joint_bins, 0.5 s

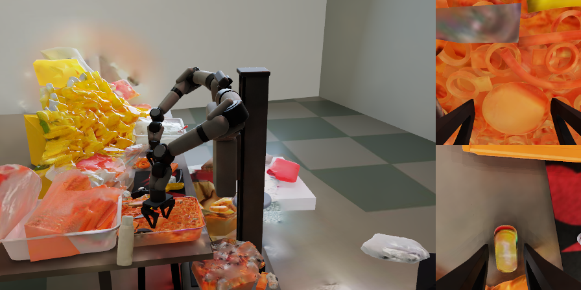R joints -84 65 -100 -112 -32 -26 -51, 350 -197 12, 1 0 -100, 30 96 0, 33. L joints -83 86 -93 -105 40 50 -41, 325 428 50, 0 1 -100, -60 -80 0, 71. Torso joints 443. Base. Camera 279 1784 833, -11 -93 -34, -99 12 0

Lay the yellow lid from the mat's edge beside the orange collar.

128 128 128 128 128 128 128 57 128 128 128 128 128 127 128 166 128 128 128 128
